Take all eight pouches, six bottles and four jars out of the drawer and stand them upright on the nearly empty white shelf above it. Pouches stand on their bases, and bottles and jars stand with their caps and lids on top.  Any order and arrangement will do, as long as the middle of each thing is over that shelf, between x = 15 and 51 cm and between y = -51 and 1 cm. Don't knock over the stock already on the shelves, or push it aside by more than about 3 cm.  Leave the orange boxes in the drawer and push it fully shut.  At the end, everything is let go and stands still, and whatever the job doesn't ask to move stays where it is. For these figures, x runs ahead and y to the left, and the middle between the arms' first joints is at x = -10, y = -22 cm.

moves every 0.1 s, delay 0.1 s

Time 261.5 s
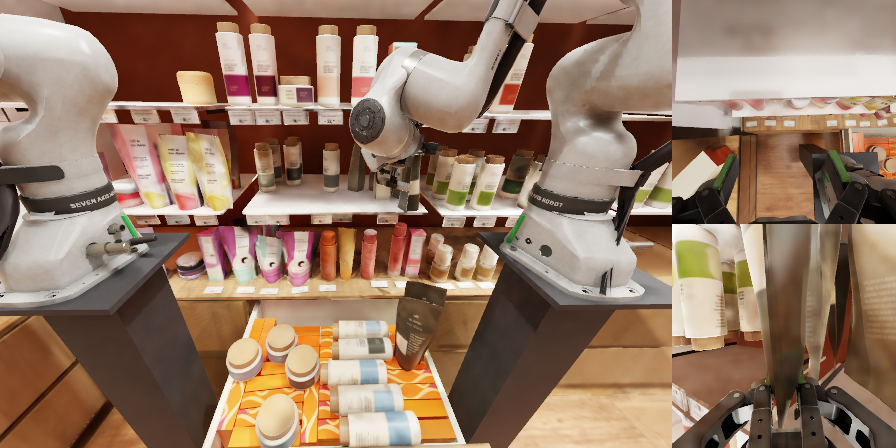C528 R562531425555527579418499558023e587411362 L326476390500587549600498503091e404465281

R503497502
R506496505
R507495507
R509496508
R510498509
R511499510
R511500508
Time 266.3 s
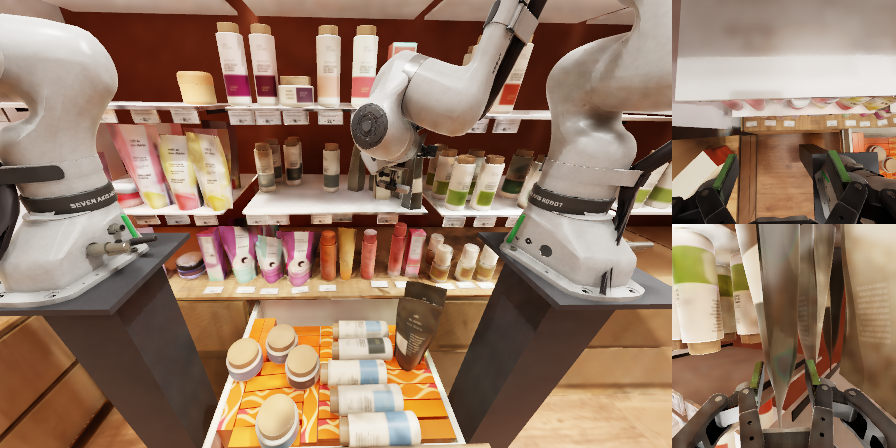C528 R559532423553527581417497555047e586412361 L326476390500587549600498503091e404465281

R481495459499504498500
R480501458499506498521
R479507458499507497521
R479512459499509496521
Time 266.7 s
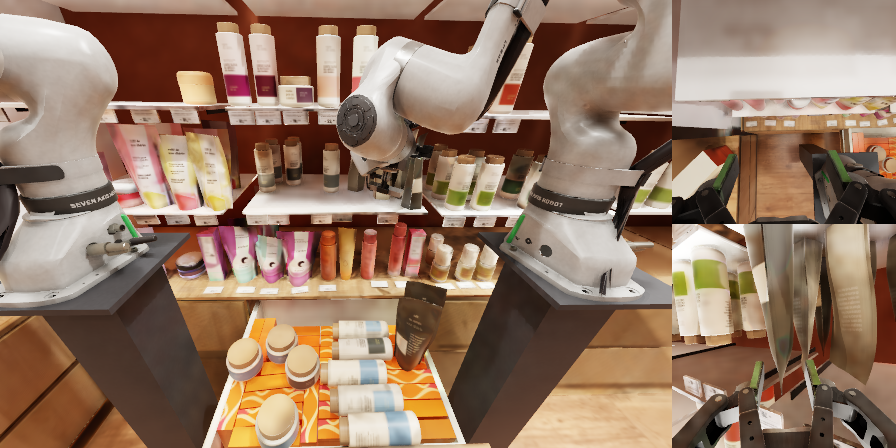C528 R551531411553529580417497556059e582414358 L326476390500587549600498503091e404465281

R482523464499513496509
R485533469499516496500
R488539475499519496500
R491543478499520495500
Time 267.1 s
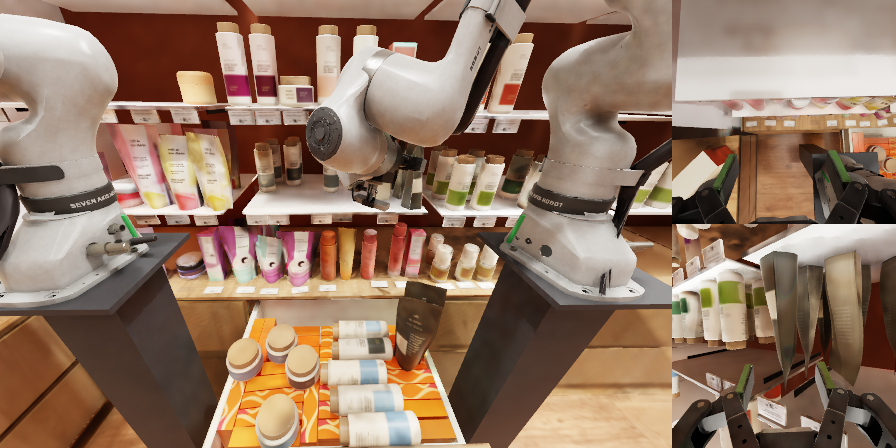C528 R545539402560530574423499564068e571420356 L326476390500587549600498503091e404465281

R492545479499521495500
R493546481498522496500
R495534486498518496500
R495533485498518497500
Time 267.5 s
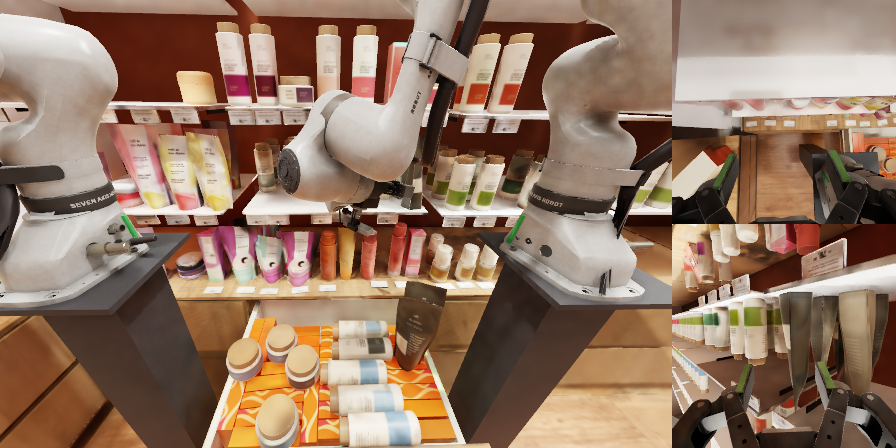C528 R542553397572529563434502575068e557431356 L326476390500587549600498503091e404465281

R495533483498519497500
R494537479498521497500
R494529483498518497500
R494532483498518497500
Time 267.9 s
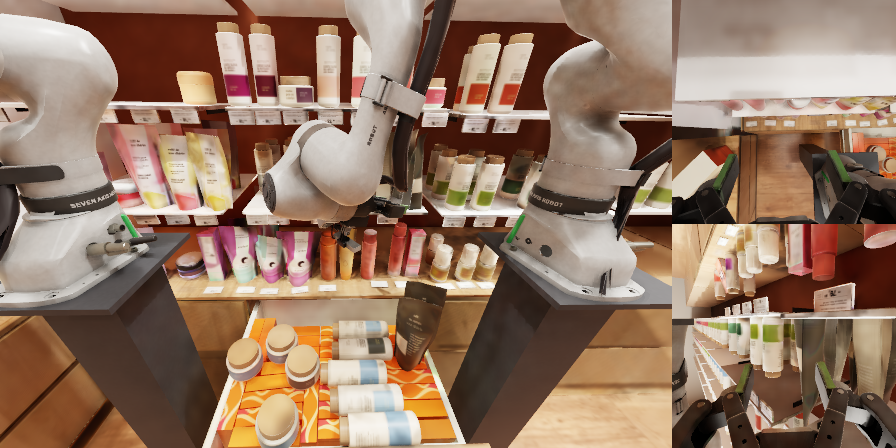C528 R540563393581529551445504584068e548442358 L326476390500587549600498503091e404465281

R494535481498518497500
R493538478497520497500
R494530482498517497500
R493532481498517497500
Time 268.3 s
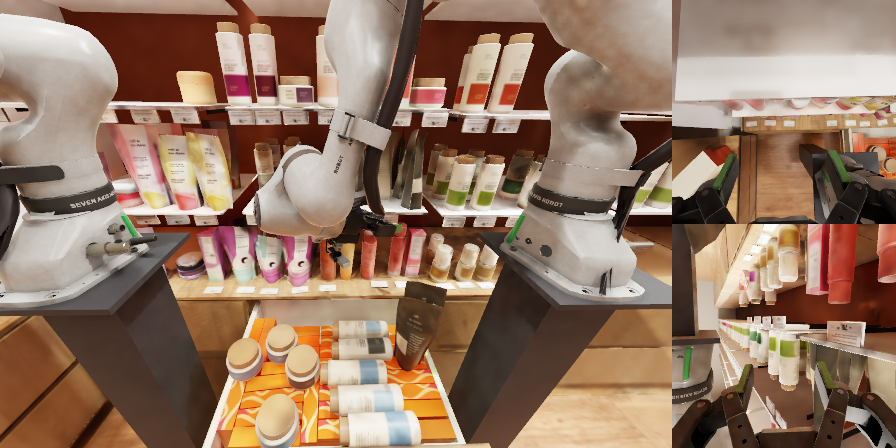C528 R539575388587529539458506590068e542453360 L326476390500587549600498503091e404465281

R493534480497518497500
R492538477497519497500
R492530481497516497500
R492532480497516497500
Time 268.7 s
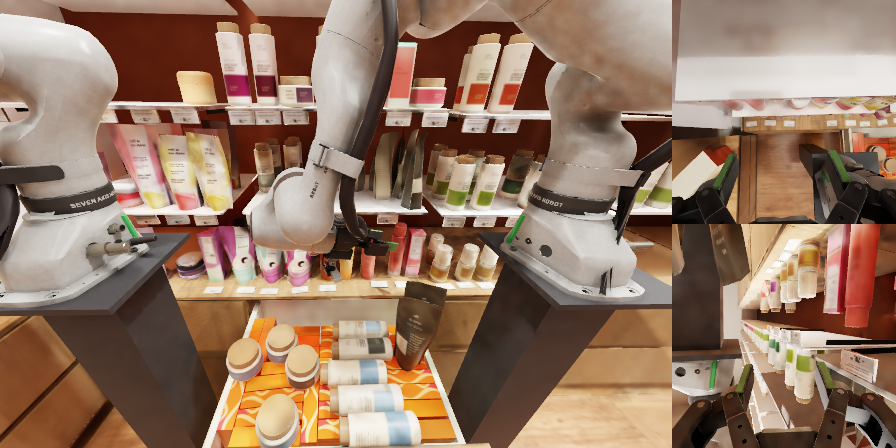C528 R538586384592528527470508595068e537465362 L326476390500587549600498503091e404465281

R492534477497517497500
R491537474497519498500
R492529478497516498500
R492531478497516498500
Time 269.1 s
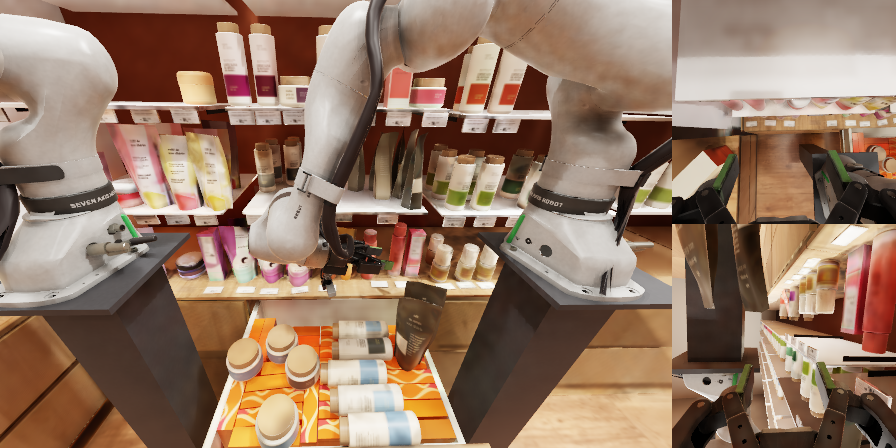C528 R536597379595527514482510598068e535477364 L326476390500587549600498503091e404465281

R492533476496517498500
R491536472496519498500
R491528476496516498500
R493529476496517498500
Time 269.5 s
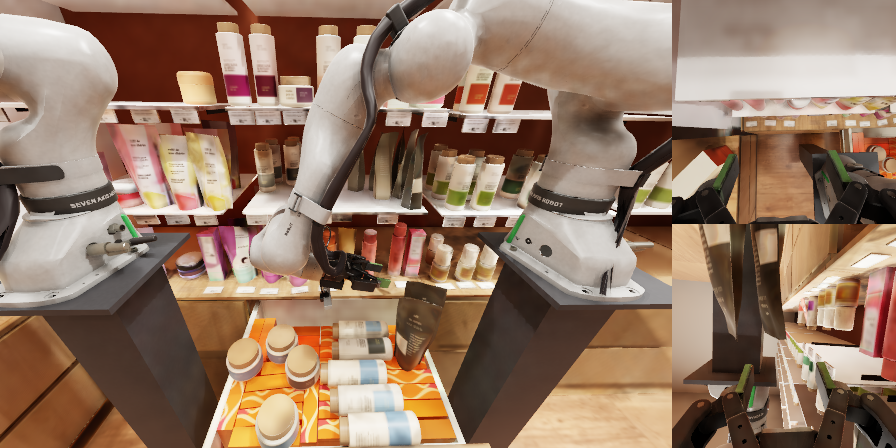C528 R536607374596526502495511599068e534489367 L326476390500587549600498503091e404465281

R495527475496518498500
R495525474496519498500
R495521477496517498500
R496516479496516498500
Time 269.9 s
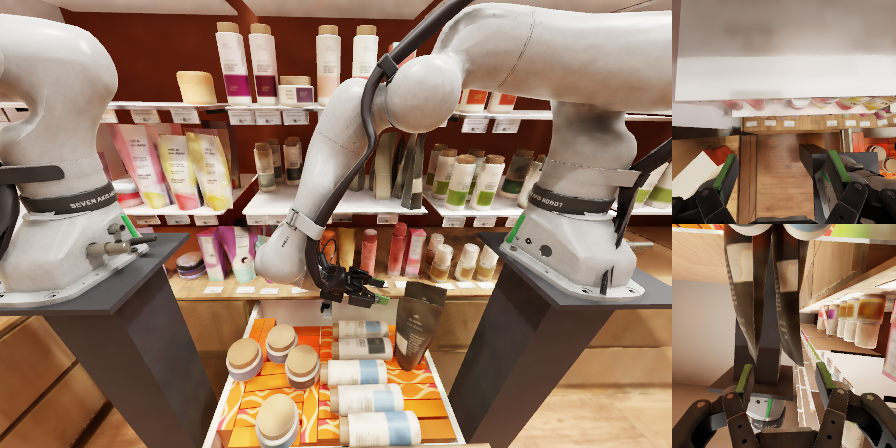C528 R537617369596525489508513599068e535500369 L326476390500587549600498503091e404465281

R496511481496515499500
R496507482496514499500
R496504484496513499500
R495502485496512499500
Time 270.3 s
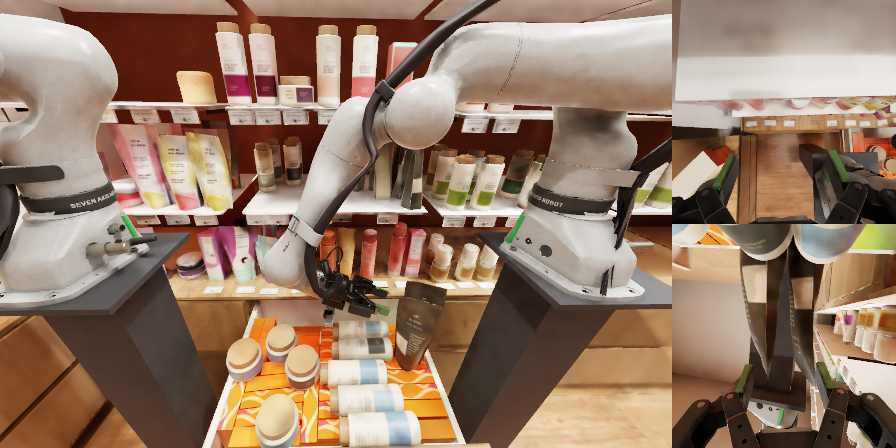C528 R538621365595523479518514597068e537506372 L326476390500587549600498503091e404465281

R495502486496511500500
R495502486497510500500
R495503486497510500500
R494502487497509500500
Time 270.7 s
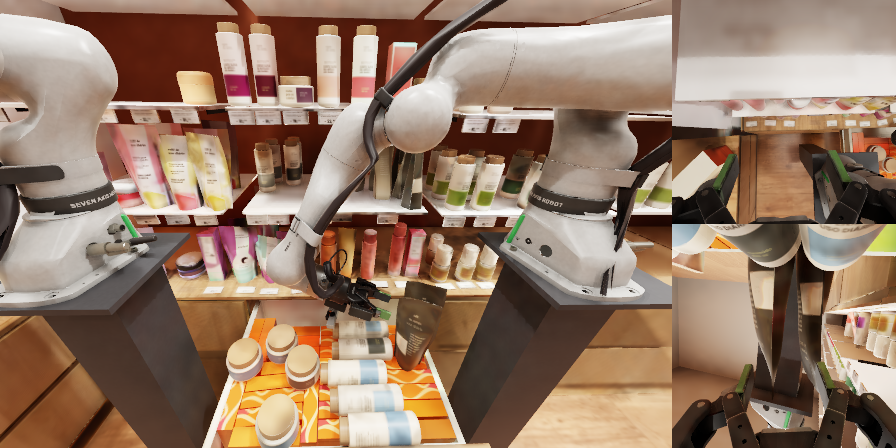C528 R539623364594522474524515596068e538508374 L326476390500587549600498503091e404465281

R492501489497508501500
R491499490498507501500
R491498491498506501500
R490497491498506501500
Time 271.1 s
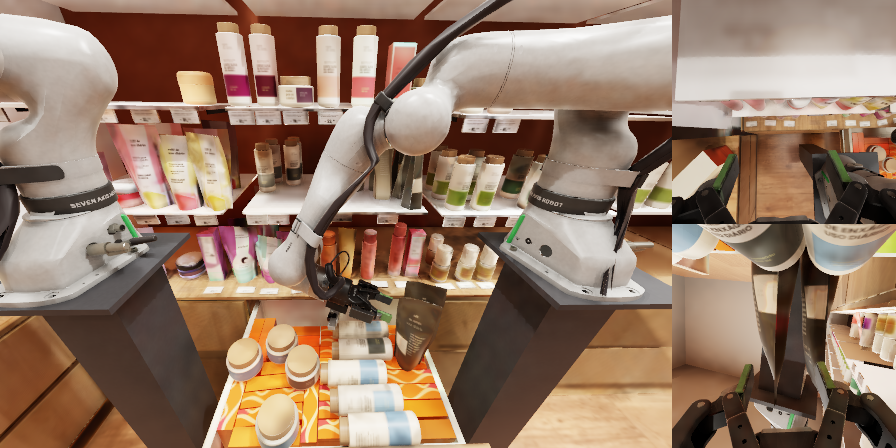C528 R540624363593521472526515596068e538509374 L326476390500587549600498503091e404465281

R491497492498505501500
R492498494498504501500
R495498497499503500500
R498498498
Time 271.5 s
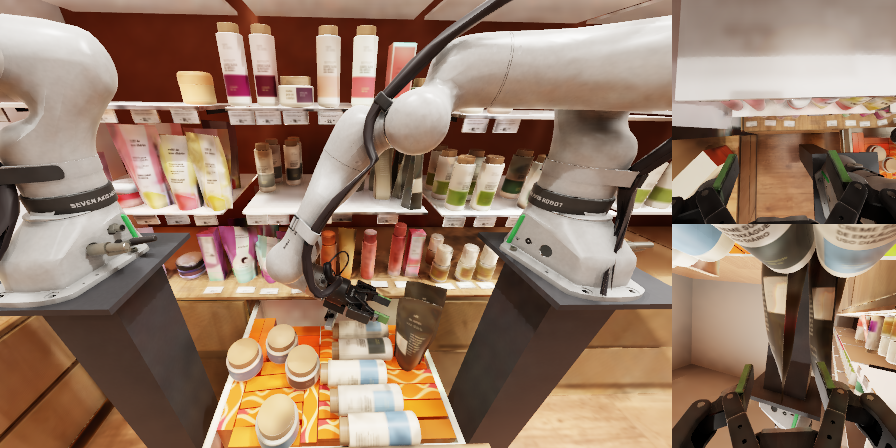C528 R537623361592523467529517594068e538509375 L326476390500587549600498503091e404465281

R501498499
R502499499
R502499499
hold
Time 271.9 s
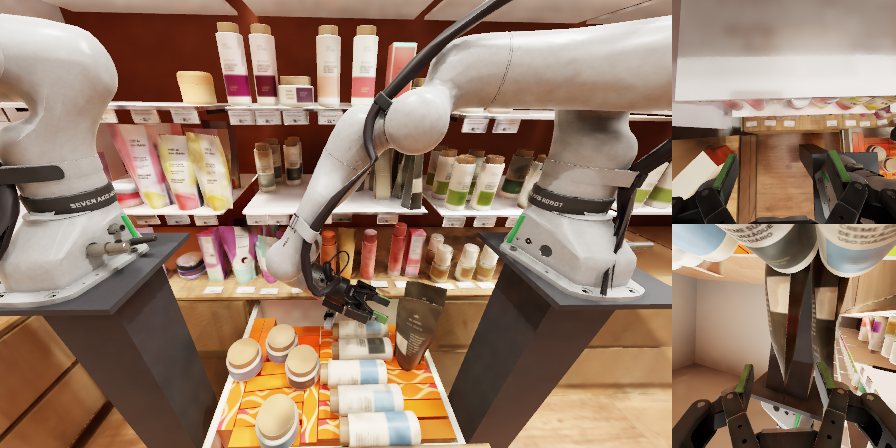C528 R538623361592522466530517594068e538509376 L326476390500587549600498503091e404465281

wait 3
R510500498
R521500494
R521500495
R525499493
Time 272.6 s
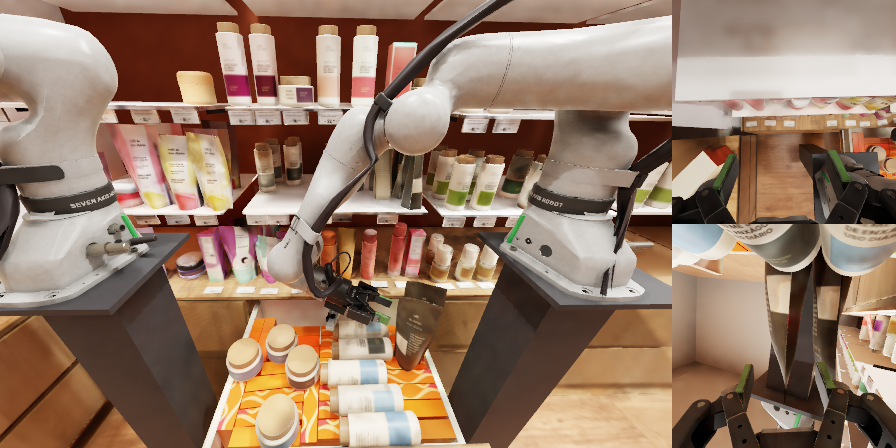C528 R541624360592520466531517594068e538509376 L326476390500587549600498503091e404465281

R524495493
R523492493
R517490495
R516489496500499503500
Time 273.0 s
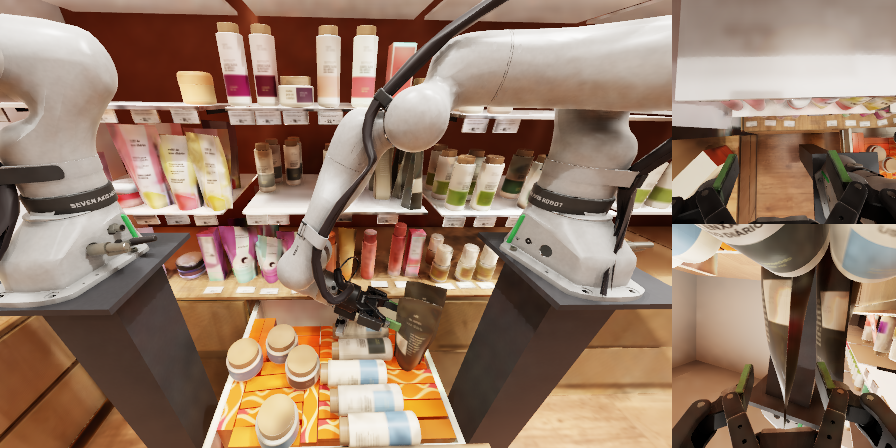C528 R546626358592520466531516594068e538507376 L326476390500587549600498503091e404465281

R514489497500499503500
R514490497500499503500
R515491498
R515492498
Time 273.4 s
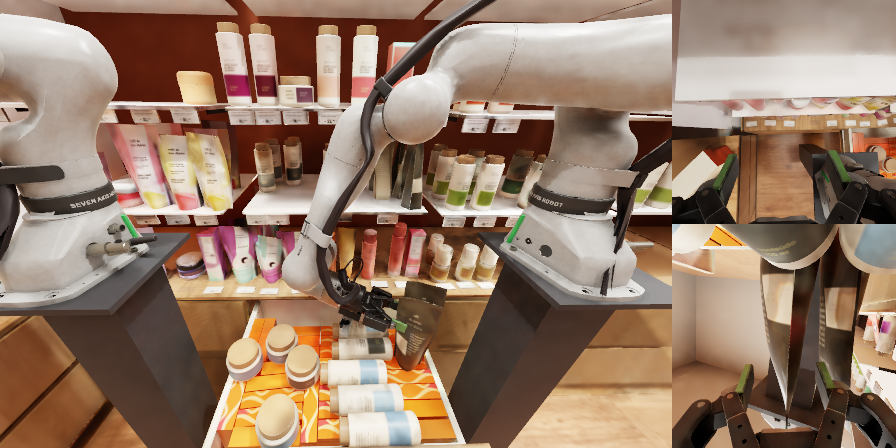C528 R549625357592520466531516594068e537504376 L326476390500587549600498503091e404465281

R514492498
R513492498499499503500
R510491499499499503500
R507491499499499503500
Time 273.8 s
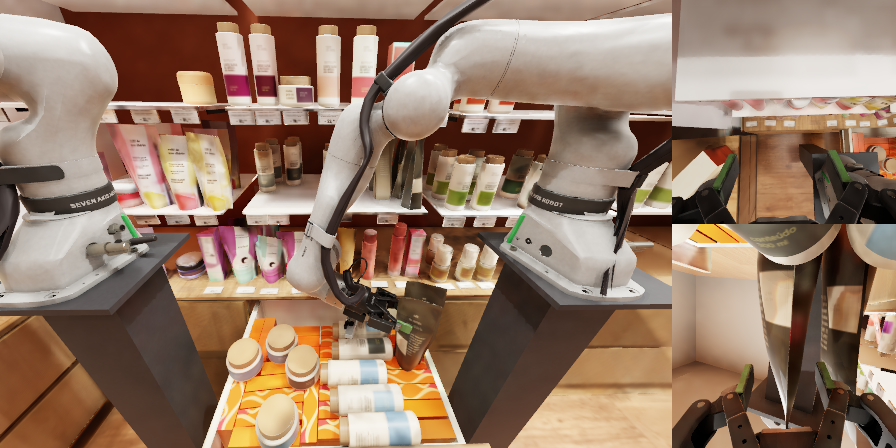C528 R552625356592520466531516594068e537503376 L326476390500587549600498503091e404465281

R505491500499499503500
R504492501499499503500
R504493501499499503500
R504493501499499503500
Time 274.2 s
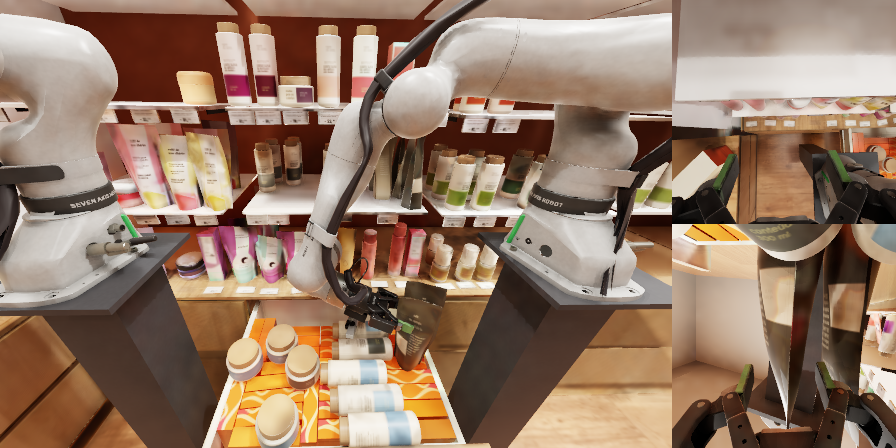C528 R552625356592520466531516594068e537501376 L326476390500587549600498503091e404465281

R506492501
R508492500
R511494500
R511498500
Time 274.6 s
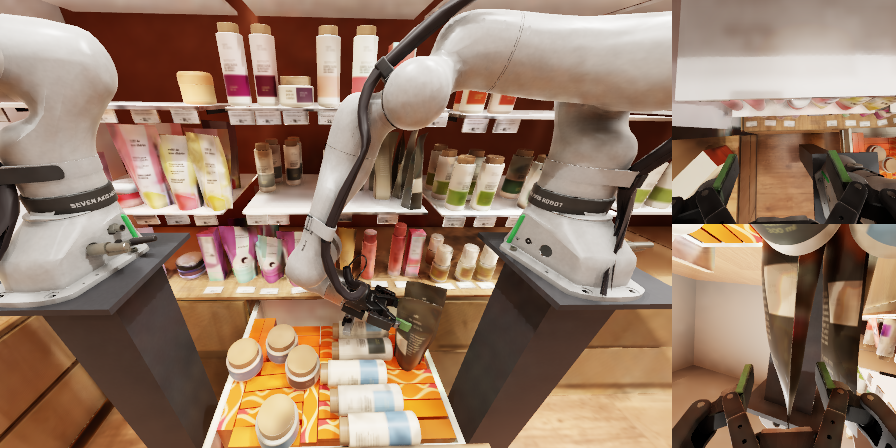C528 R551623356591523467530517594068e536498376 L326476390500587549600498503091e404465281

R509501500
R505503501
R501503501
R498503501
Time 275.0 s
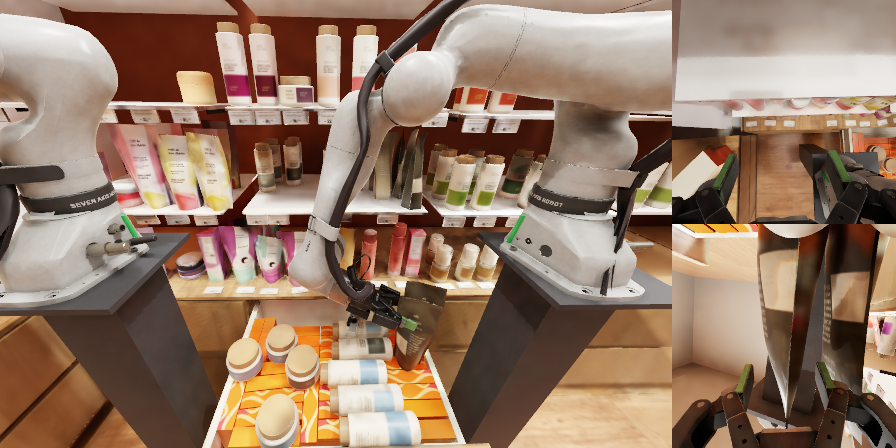C528 R554622356592522467530517594068e536497376 L326476390500587549600498503091e404465281

R497503500
R497503500
R497503500
R497503500
R498502500
R499502500
R500502499
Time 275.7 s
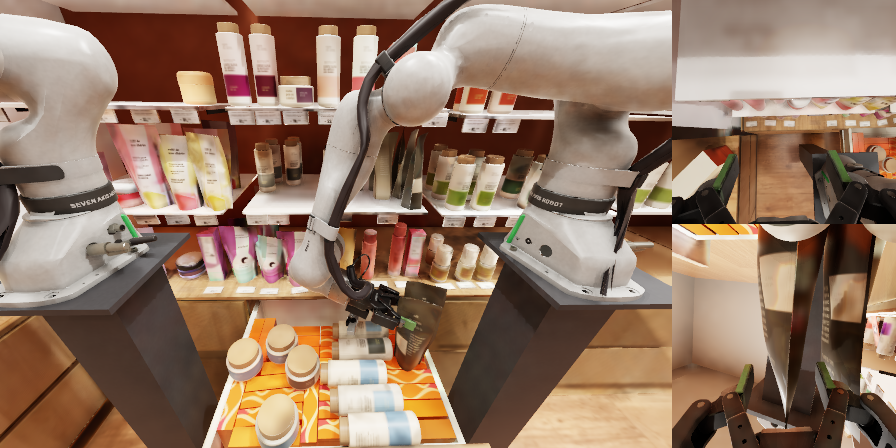C528 R553623356592522467530517594068e536497375 L326476390500587549600498503091e404465281

R501502499
R501502499
hold
hold
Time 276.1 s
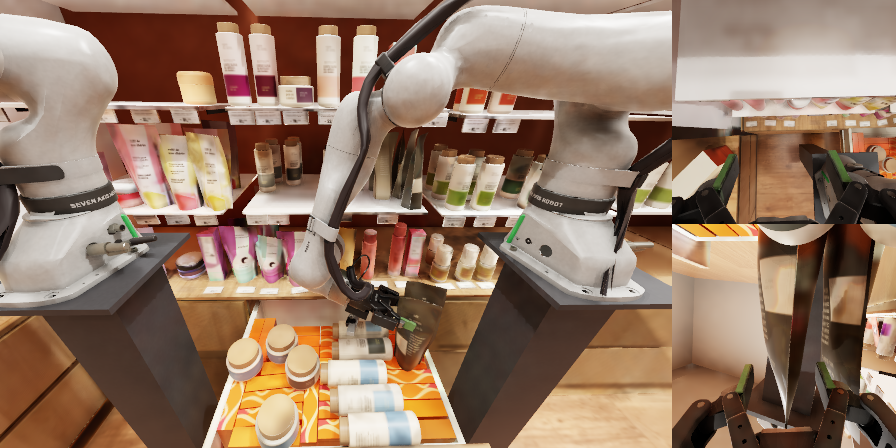C528 R553623356592522467530517594068e536497375 L326476390500587549600498503091e404465281

R500499500500500499460
R500498500500500499460
R500497500500500500460
R500498500500500500460
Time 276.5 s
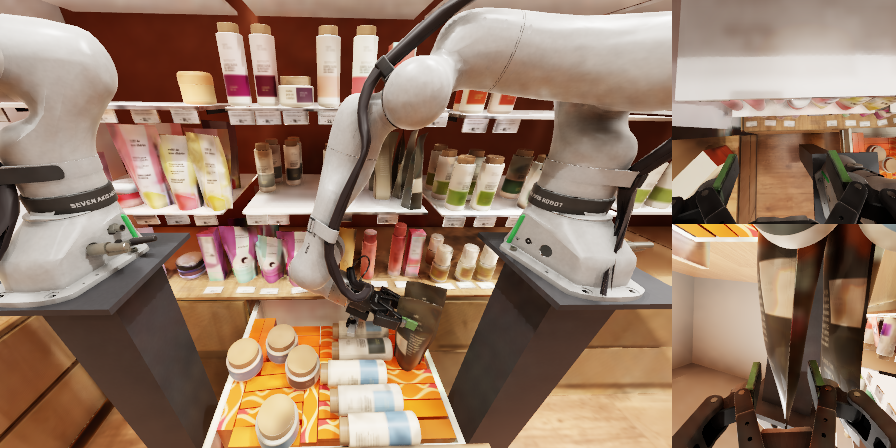C528 R553623356592522467530517594038e536498375 L326476390500587549600498503091e404465281

R500498500500500500463
R500498500500500500472
R500499500500500500475
R500499500500500500475
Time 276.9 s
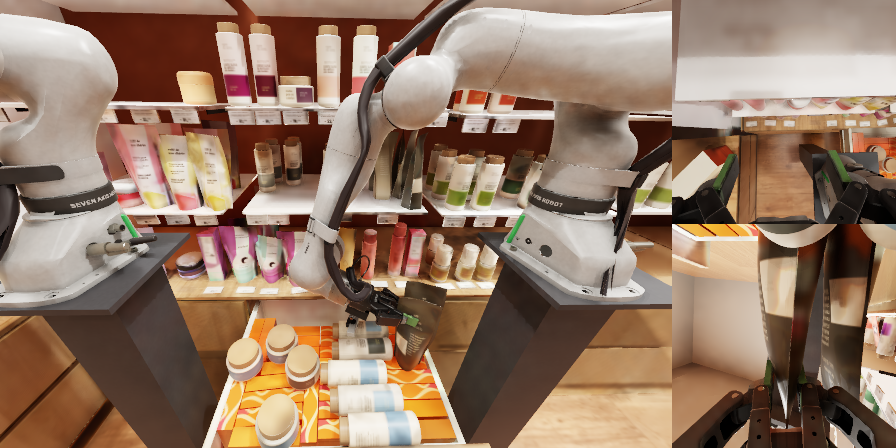C528 R553623356592522467530517594025e536496375 L326476390500587549600498503091e404465281

R500499500500500500476
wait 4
R500489500
R500480500
R500462494501499500490
R500445488
R493428484504493501490
R486418482508488502490
R479420488512481503490
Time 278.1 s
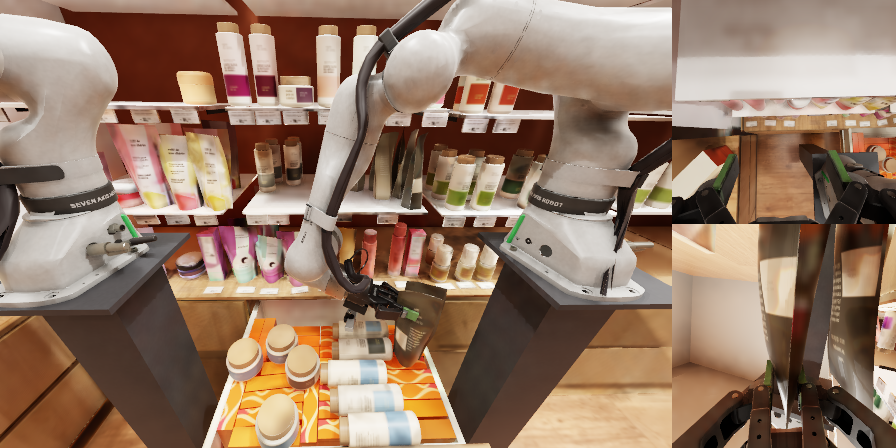C528 R550611353593523470527517595025e535486372 L326476390500587549600498503091e404465281

R476426495515477504490
R475437505516474504490
R474446511517473504490
R472451517517474504490
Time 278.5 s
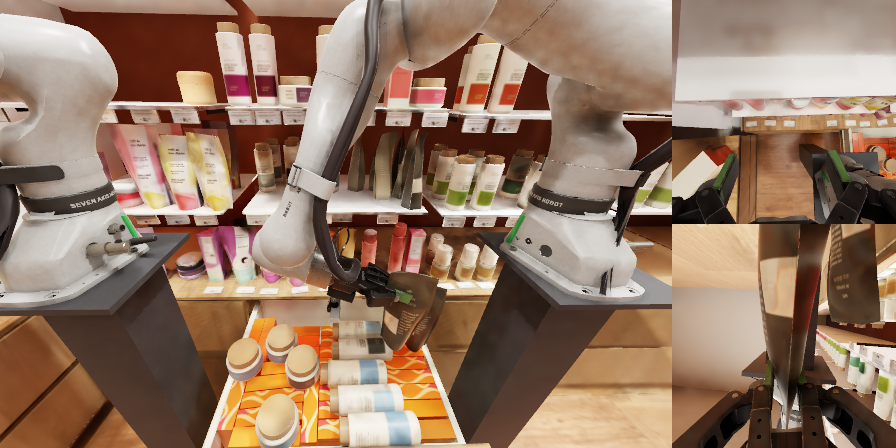C528 R540592349595530495504506600025e536471360 L326476390500587549600498503091e404465281

R468454520517474504490
R461453522517475504490
R455451523518475505490
R449449524518474505490
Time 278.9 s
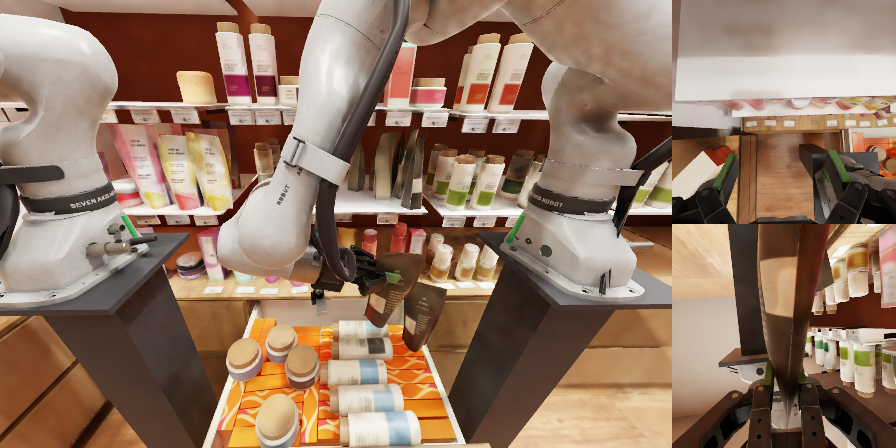C528 R530580353592532523479492597025e538464351 L326476390500587549600498503091e404465281

R445447524518474506490
R440445525518475506490
R437444526517475506490
R434444528516477505490
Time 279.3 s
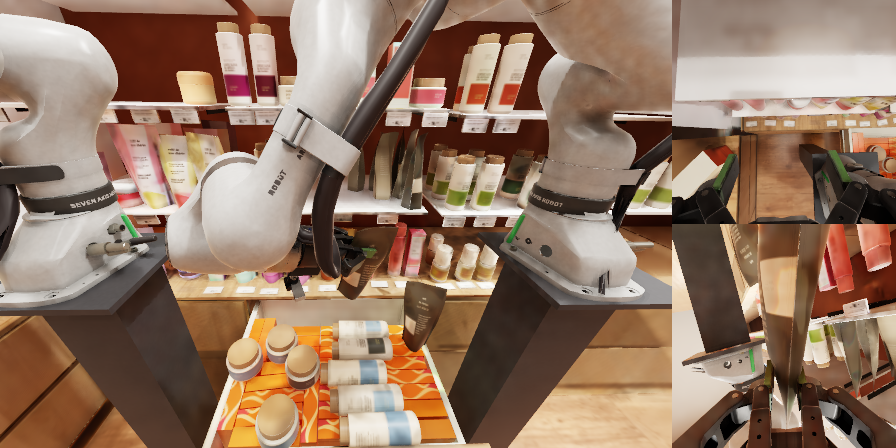C528 R515567359581531550456475586025e540462343 L326476390500587549600498503091e404465281

R432445530514478504490
R431446531513480503490
R430448532512481503490
R429451532512483503490
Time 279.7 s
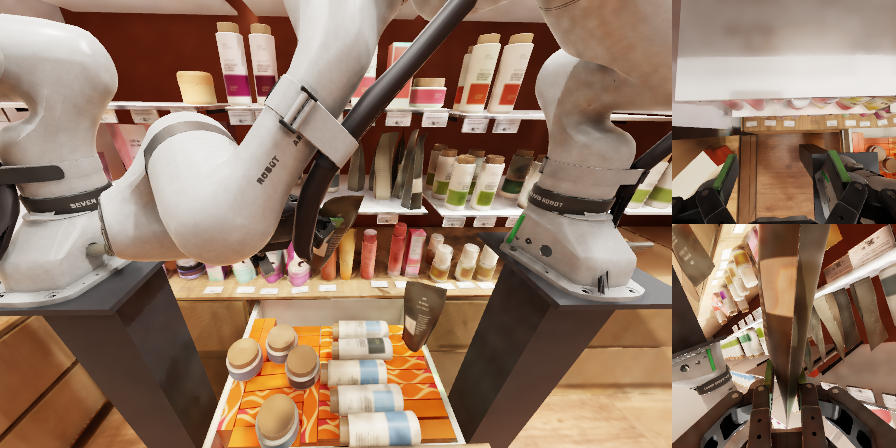C528 R496552366567528569441464572025e541463338 L326476390500587549600498503091e404465281

R428454532512484502490
R437461529511487501490
R447469525509490501490
R458477521508492501490
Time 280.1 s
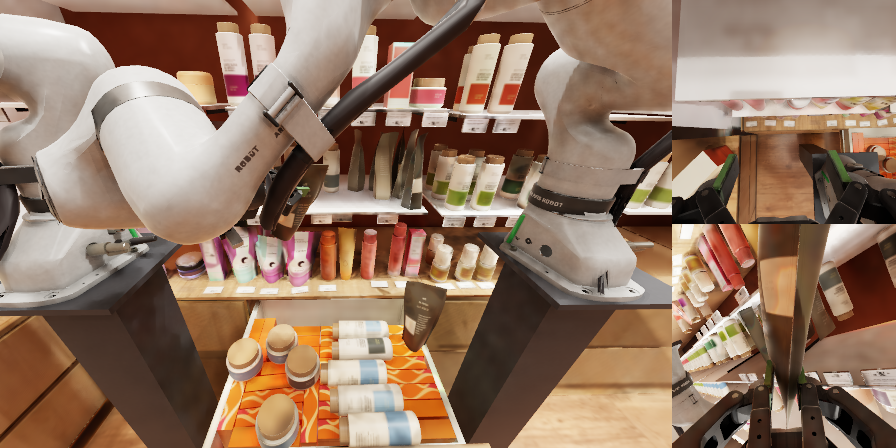C528 R479540375557524579433458561025e540465337 L326476390500587549600498503091e404465281

R466480518507494500490
R472482515507495500490
R479484515506496500490
R484486515506496500490
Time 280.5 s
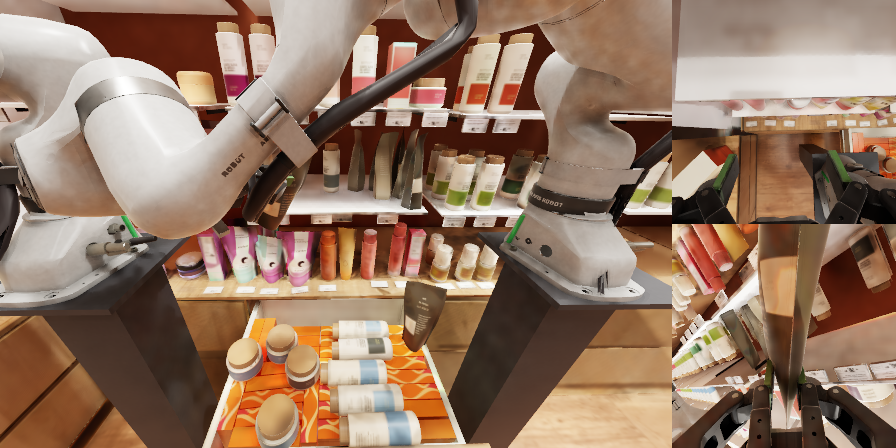C528 R473537379554523581431456558025e539469337 L326476390500587549600498503091e404465281

R487487516505496500490
R488487516505496500490
R488488517504496500490
R489488518504496500490
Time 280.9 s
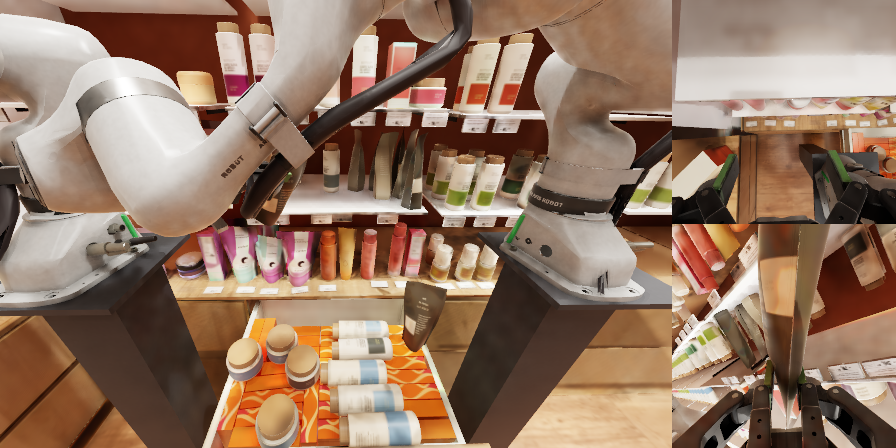C528 R472536381553521582431455556025e539469337 L326476390500587549600498503091e404465281

R489489519504496500490
R489490517503496500490
R490491515503496500490
R490491512503496500490
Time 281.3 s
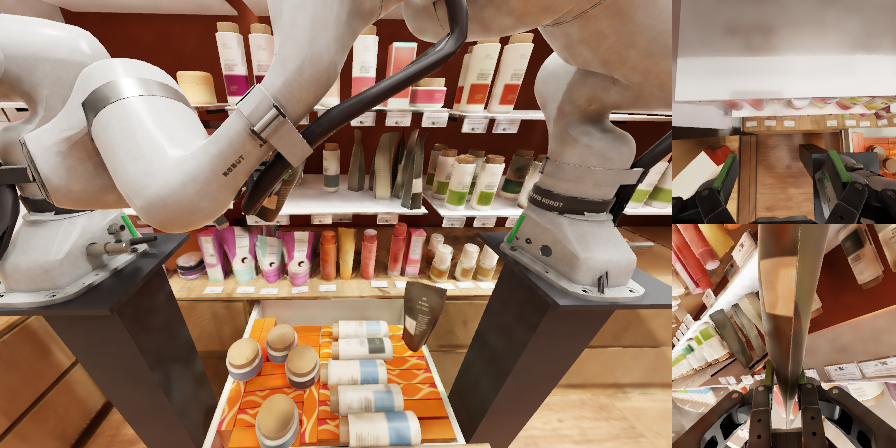C528 R471535383553521582431454556025e539469338 L326476390500587549600498503091e404465281

R491491510503496500490
R491491510503495500490
R491492510503495500490
R493493508502496500490
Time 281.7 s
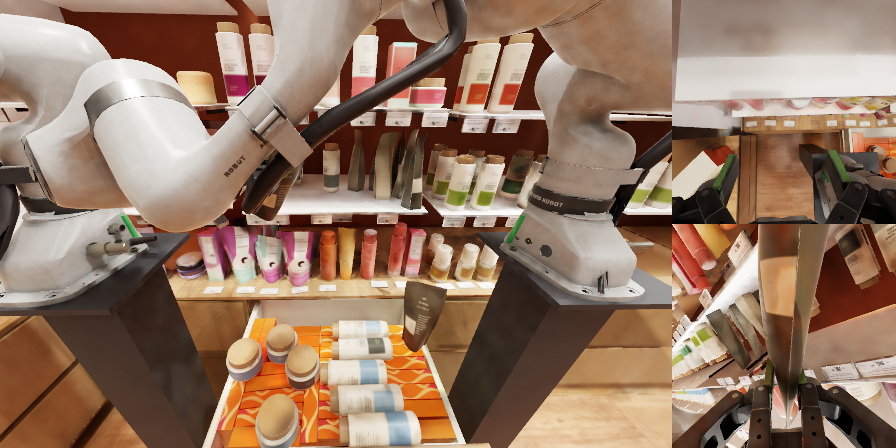C528 R470534384551519584430453554025e539469338 L326476390500587549600498503091e404465281

R497494505
R499495503
R500496501
R501497500
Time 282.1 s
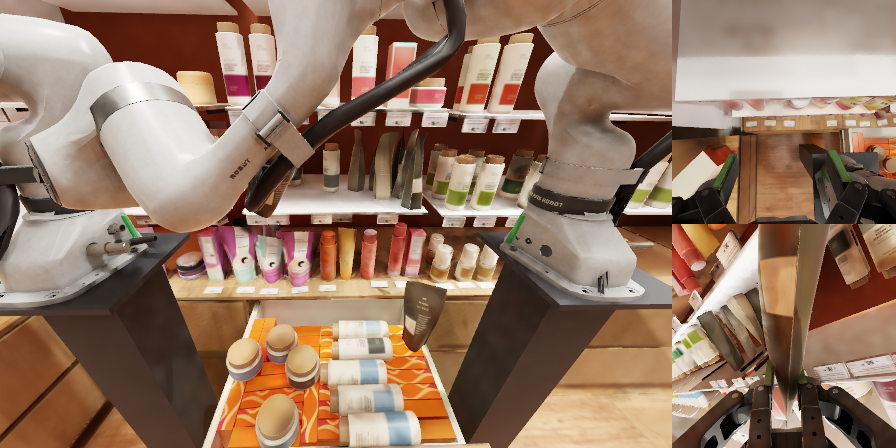C528 R469533386550518585429453552025e539469338 L326476390500587549600498503091e404465281

hold
hold
hold
R500502499
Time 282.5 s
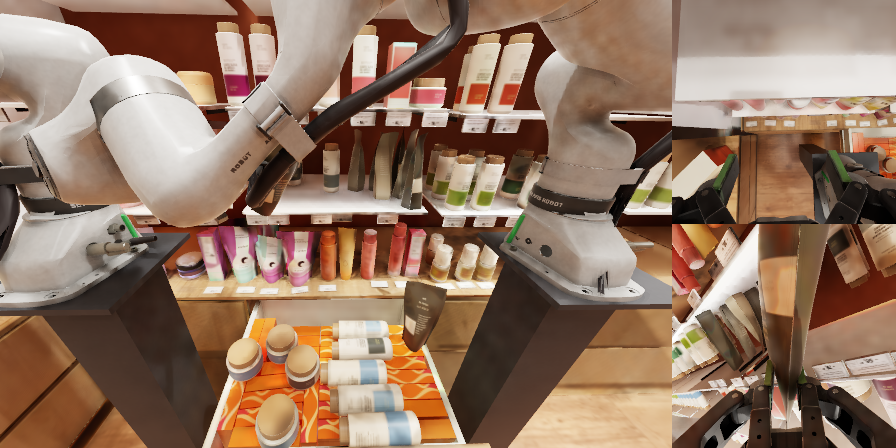C528 R469532386550518585429453552025e539467338 L326476390500587549600498503091e404465281

R500502499
R500502499
R500501499
R500501499
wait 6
R508502511
R517502524
R519502527
R526498534
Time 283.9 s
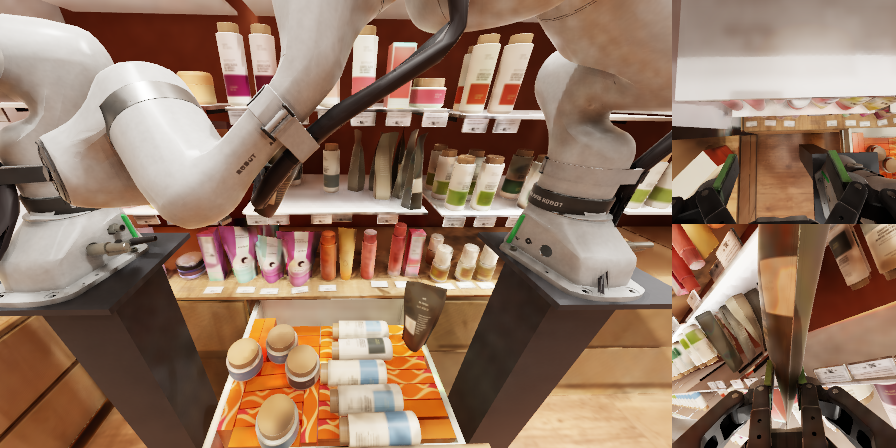C528 R471535389550518585428454552025e540465339 L326476390500587549600498503091e404465281

R531495538
R532493537
R535493538
R536493539
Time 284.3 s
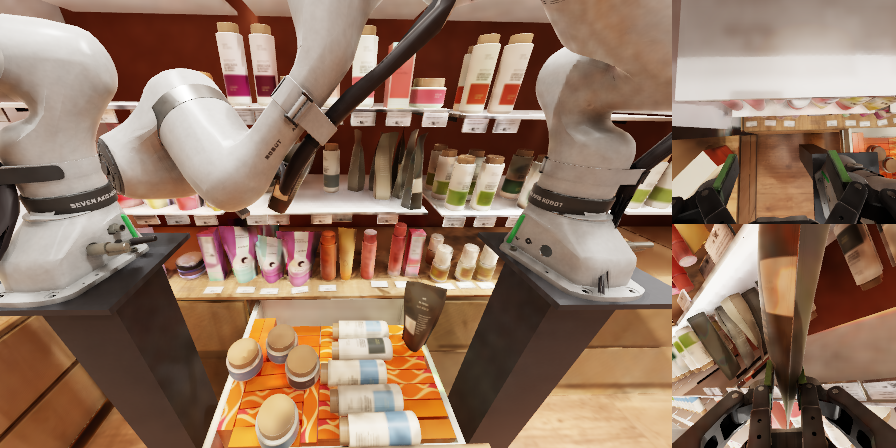C528 R478535399550518584428454553025e542456344 L326476390500587549600498503091e404465281

R534494536
R535494537498500497490
R535494538496501493490
R528495531496500493490
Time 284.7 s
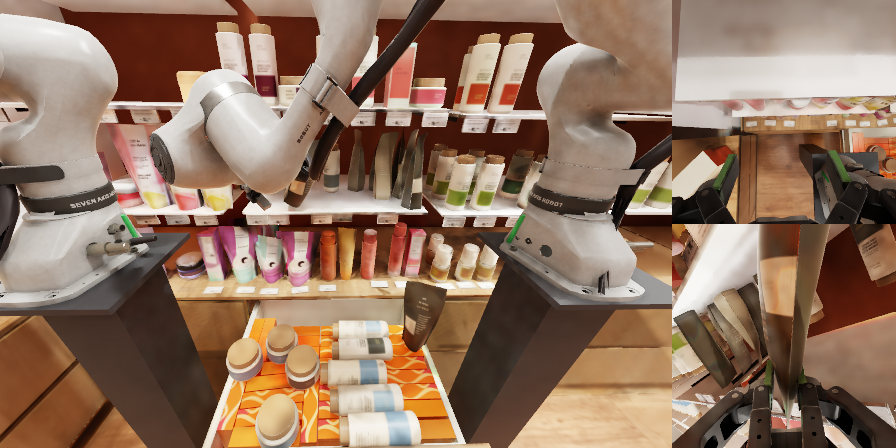C528 R488534409552518584428457554025e545448348 L326476390500587549600498503091e404465281

R526494531493500487490
R525494531491500483490
R527494533488501479490
R528494536487501477490
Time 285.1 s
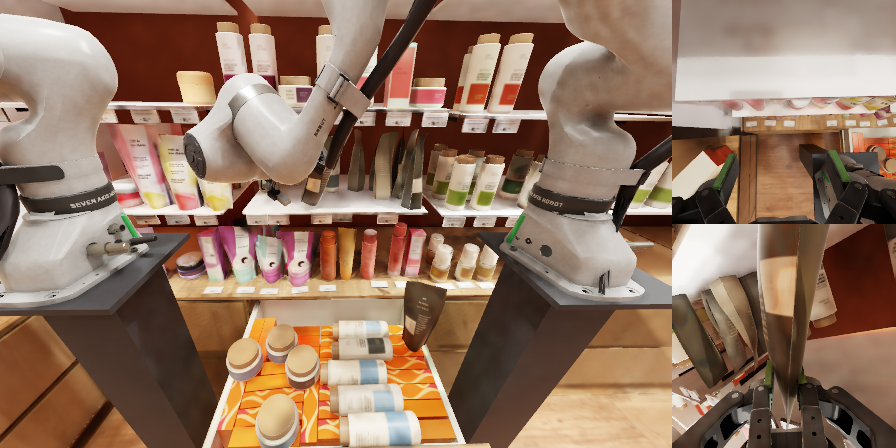C528 R495534418555516582423472557025e546445352 L326476390500587549600498503091e404465281

R528494537487501476490
R529493537487501476490
R529493536487501476490
R529493536487501476490
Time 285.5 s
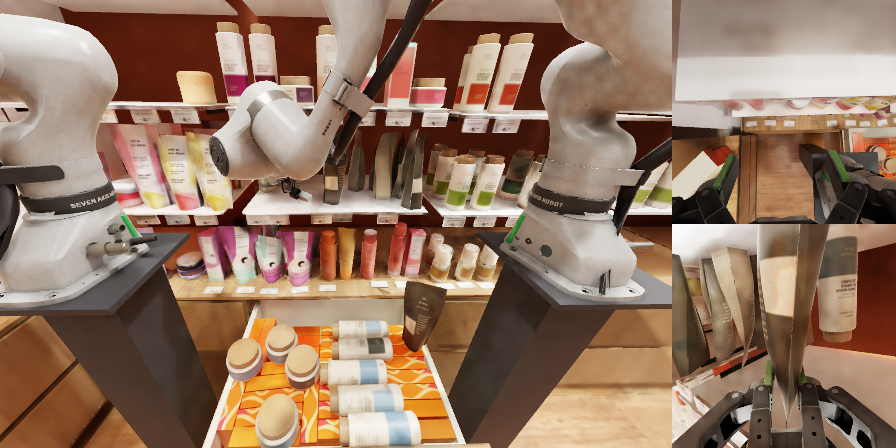C528 R504534428560512579421499561025e547444357 L326476390500587549600498503091e404465281

R529494536490501483490
R528494535493500489490
R526494532495500494490
R523493526496500497490
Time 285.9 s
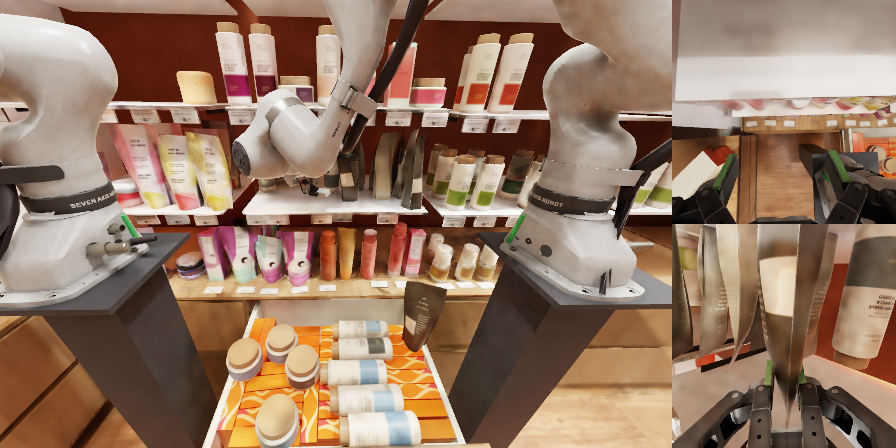C528 R511534438563509577423515562025e548442361 L326476390500587549600498503091e404465281

R519494521496499500490
R515495517495499501490
R512496514495499502490
R511496512495499502490
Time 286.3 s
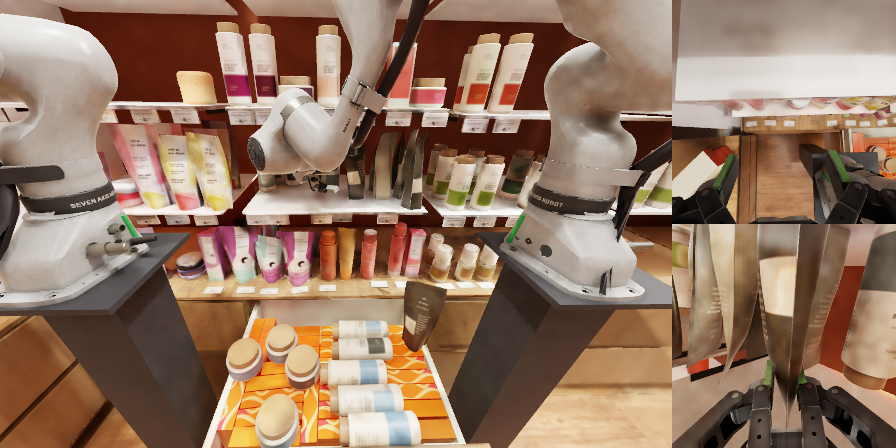C528 R516535443563512577423516561025e550439364 L326476390500587549600498503091e404465281

R510496512495499502490
R509496512495499502490
R509497512495500502490
R509497511496500502490
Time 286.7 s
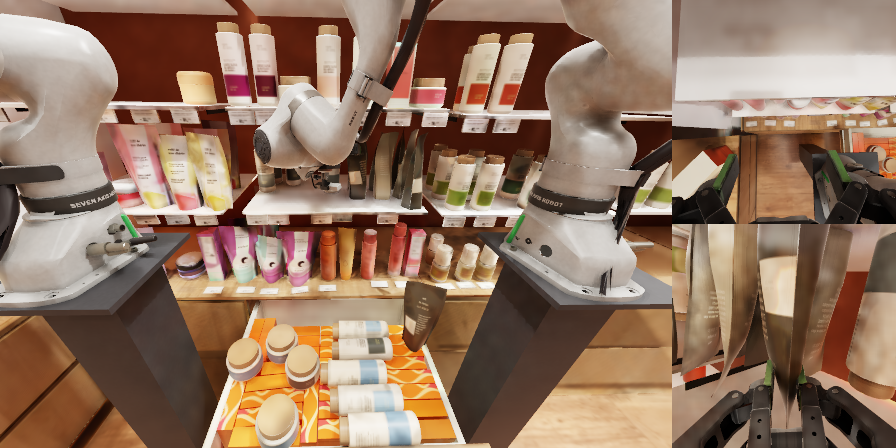C528 R518535445562517576422516560025e552437365 L326476390500587549600498503091e404465281

R507497509497500501490
R505497507
R503497506
R503497505
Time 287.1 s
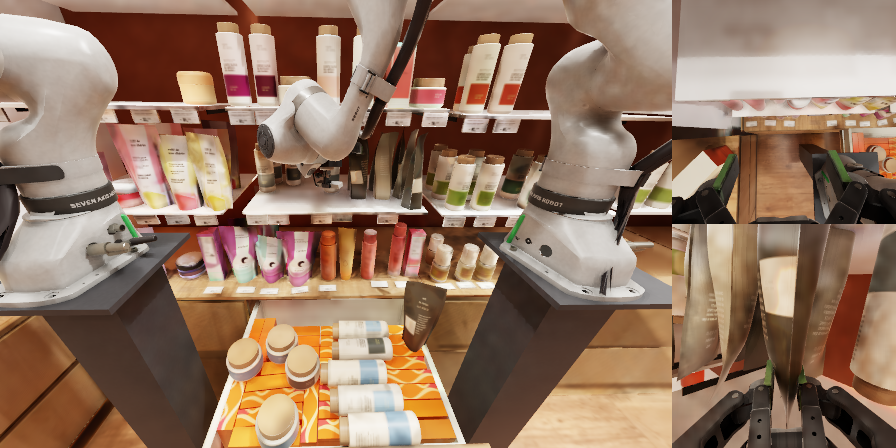C528 R519535446563518576422516560025e553435366 L326476390500587549600498503091e404465281

R503497505
R502497505
R502497503
R501497502
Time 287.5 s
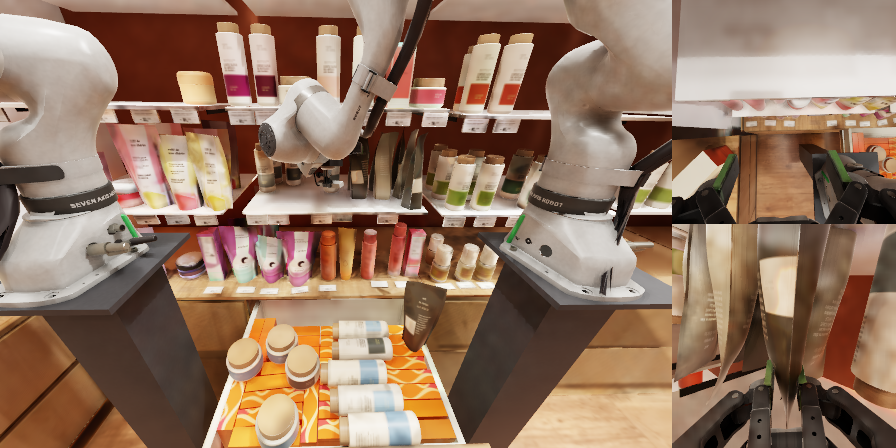C528 R520535447562519576422517560025e554435366 L326476390500587549600498503091e404465281

R500497500
R499498499
hold
hold
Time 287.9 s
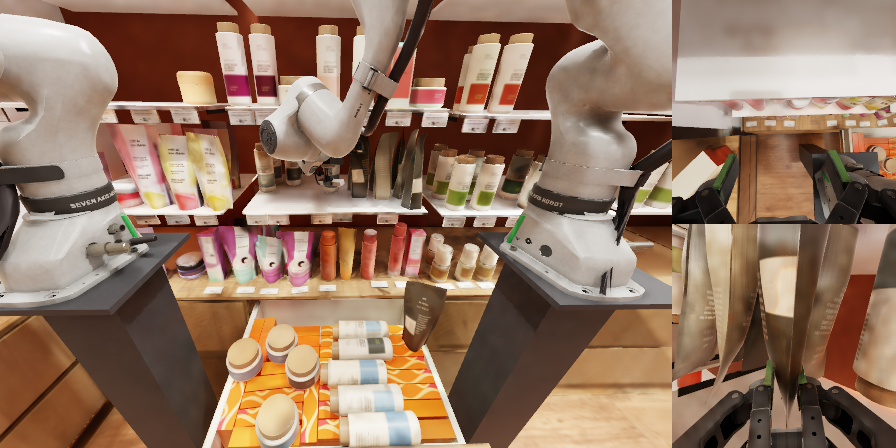C528 R520534447562519576422517560024e554434366 L326476390500587549600498503091e404465281

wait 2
R499504499
R499508499
R499508499500500500532
R499508499500500500532
R499507500500500500532
